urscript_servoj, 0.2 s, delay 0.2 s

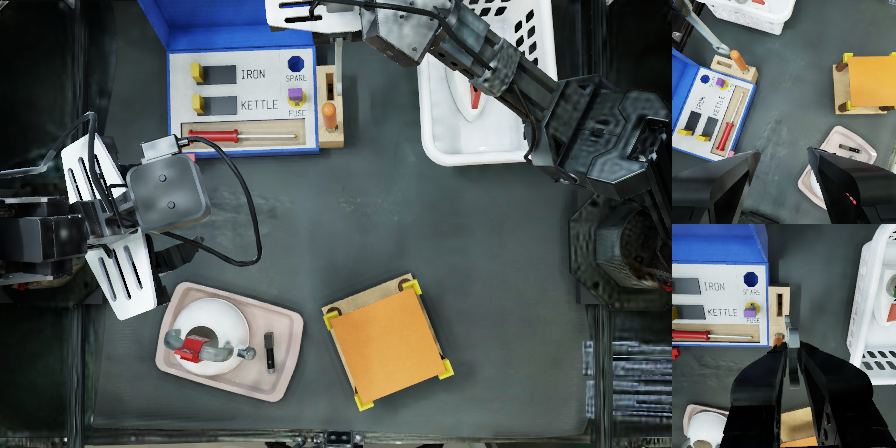R joints -28 41 -65 -6 108 57, 257 0 242, 13 2 -99, 8 -100 -1, 7. L joints 0 -20 2 8 84 -21, 27 153 342, 13 -40 -91, -94 -34 2, 40. Camera 0 -2 857, 4 1 -100, 0 -100 -1
servoj([-0.4800, 0.7111, -1.1304, -0.0988, 1.8876, 0.9914]) # right
rq_move(228) # right
servoj([-0.0020, -0.3466, 0.0372, 0.1381, 1.4659, -0.3636]) # left
rq_move(96) # left

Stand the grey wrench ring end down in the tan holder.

servoj([-0.4463, 0.7161, -1.0060, -0.1770, 1.7588, 1.0678]) # right
rq_move(255) # right
servoj([-0.0377, -0.4595, 0.0836, 0.0087, 1.6874, -0.0601]) # left
rq_move(93) # left
